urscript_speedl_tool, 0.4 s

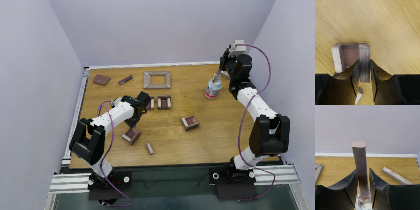R 319 665 698, -8 7 99, 100 1 8, 17. L -168 882 442, -43 85 30, 60 2 80, 17. Camera 970, -2 85 53, 100 2 0

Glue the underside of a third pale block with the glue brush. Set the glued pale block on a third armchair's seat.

speedl(in_tool([-0.092, 0.001, 0.003, -0.01, 0.00, 0.00]), a=5) # right
rq_move(255) # right
speedl(in_tool([-0.025, -0.002, 0.049, 0.03, 0.00, -0.04]), a=5) # left
rq_move(255) # left
